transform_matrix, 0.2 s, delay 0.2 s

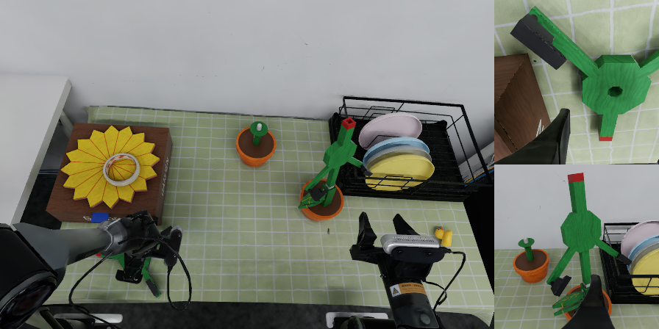R 197 -304 327, 96 -2 -27, -2 -100 -1, 58. L 186 202 86, 4 27 -96, -99 14 0, 98. Camera 5 -2 893, 47 -7 -88, -1 -100 8
right matrix: 0.275 -0.024 0.961 0.197 -0.017 -1.000 -0.020 -0.304 0.961 -0.011 -0.275 0.327; gripper: 0.058
left matrix: -0.140 -0.989 0.037 0.186 -0.952 0.145 0.270 0.202 -0.273 0.003 -0.962 0.086; gripper: 0.098

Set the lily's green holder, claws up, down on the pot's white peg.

right matrix: 0.274 -0.026 0.961 0.197 -0.018 -1.000 -0.021 -0.305 0.962 -0.011 -0.274 0.327
left matrix: -0.128 -0.991 0.040 0.186 -0.952 0.134 0.276 0.217 -0.279 -0.003 -0.960 0.039; gripper: 0.100
